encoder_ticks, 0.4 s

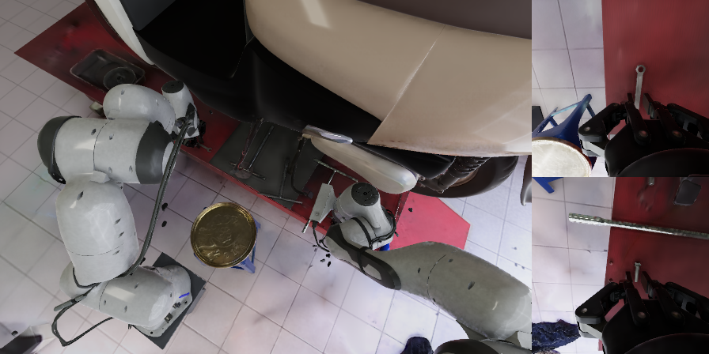R joints -1 34 28 -121 -35 150 133, 516 -62 344, 7 0 -100, 99 13 7, 25. L joints 13 32 14 -119 -14 149 125, 519 597 341, -1 0 -100, 100 0 -1, 25. Camera 179 47 1296, 34 20 -92, 52 -86 0
2032,2430,2361,672,1654,3760,3563,25,2191,2413,2205,699,1885,3740,3475,25

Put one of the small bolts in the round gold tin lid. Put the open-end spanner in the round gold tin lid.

2034,2438,2359,677,1647,3764,3568,3,2193,2416,2203,701,1883,3744,3477,13
